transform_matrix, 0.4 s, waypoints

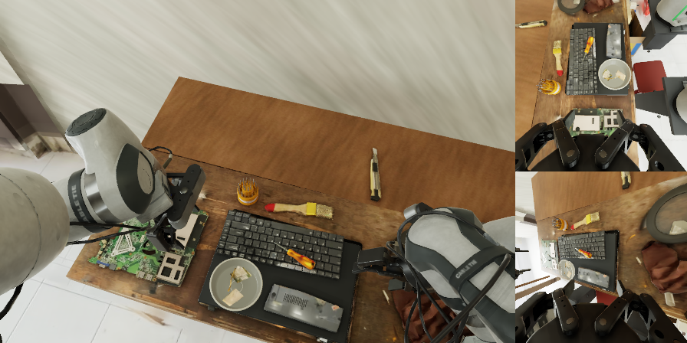R 351 -168 170, 1 47 -88, -3 -88 -47, 89. L 363 225 148, -1 -33 -94, -100 3 0, 88. Camera 71 -8 941, 51 13 -85, 26 -97 0
right matrix: 1.000 -0.026 0.010 0.351 -0.028 -0.884 0.466 -0.168 -0.003 -0.466 -0.885 0.170; gripper: 0.089
left matrix: -0.025 -1.000 -0.013 0.363 -0.944 0.028 -0.328 0.225 0.329 0.004 -0.944 0.148; gripper: 0.088

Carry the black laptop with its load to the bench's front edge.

done
